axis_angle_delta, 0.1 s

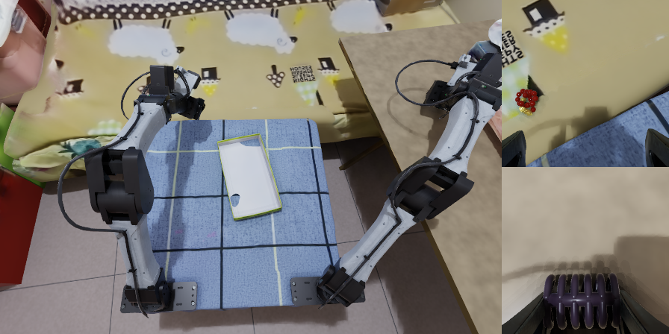R 510 -595 271, 65 -29 -70, -41 -91 0, 45. L 582 159 184, 66 -26 -71, -43 -90 -8, 78. Camera -1 -6 865, 44 -3 -90, -4 -100 2

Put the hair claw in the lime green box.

right position: 0.0 0.1 0.2; rotation: 0.03 -0.99 0.12 0.3; gripper: 4.0
left position: 4.0 6.2 -6.8; rotation: -0.19 0.07 0.98 21.6; gripper: 7.8
